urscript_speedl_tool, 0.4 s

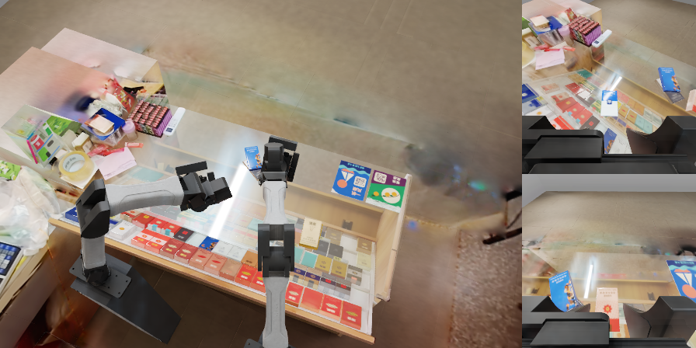R 63 1165 720, 23 62 75, 95 2 -30, 64. L -207 1118 577, -20 72 66, 96 2 26, 73. Camera 1223, 0 86 52, 100 0 0

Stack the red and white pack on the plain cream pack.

speedl(in_tool([0.000, 0.001, -0.001, 0.00, 0.00, 0.00]), a=5) # right
rq_move(31) # right
speedl(in_tool([0.000, 0.000, 0.000, 0.00, 0.00, 0.00]), a=5) # left
rq_move(6) # left
